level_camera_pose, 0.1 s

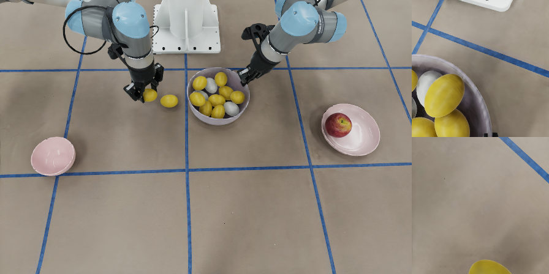R -158 743 493, -2 100 0, 68 2 73, 53. L 167 734 548, -26 96 10, 87 19 45, 6. Camera 802, 4 91 42, 100 -5 0
R461686373498600500568502573053 L542683387474596510587519545006

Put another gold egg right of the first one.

R459693373497600499570503571013 L542683387474596509587519545000
